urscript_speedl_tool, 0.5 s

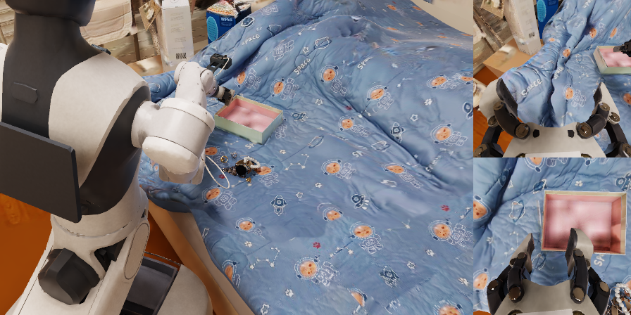R -48 919 1322, 34 70 63, 87 2 -49, 53. L -379 826 1298, 52 25 82, 85 -3 -53, 126. Camera 1041, 0 67 74, 100 0 0

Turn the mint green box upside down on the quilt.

speedl(in_tool([-0.019, -0.027, 0.042, -0.05, 0.00, 0.04]), a=5) # right
rq_move(175) # right
speedl(in_tool([0.000, 0.000, 0.000, 0.00, 0.00, 0.00]), a=5) # left
rq_move(0) # left
